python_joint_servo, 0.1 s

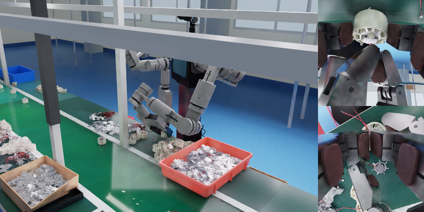R joints -21 115 9 -78 67 105 -79, 196 32 60, -1 -4 -100, 6 100 -4, 17. L joints -115 -87 144 -98 -70 101 -108, 193 34 22, -58 -40 -71, 57 -82 -1, 48. Camera 857 1739 889, -32 -88 -34, -94 34 0
right.servo_j([-0.373, 2.011, 0.158, -1.360, 1.174, 1.839, -1.387])
right.gripper.move(0.017)
left.servo_j([-2.015, -1.513, 2.509, -1.710, -1.213, 1.761, -1.893])
left.gripper.move(0.048)

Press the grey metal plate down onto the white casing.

right.servo_j([-0.426, 2.015, 0.199, -1.335, 1.129, 1.895, -1.187])
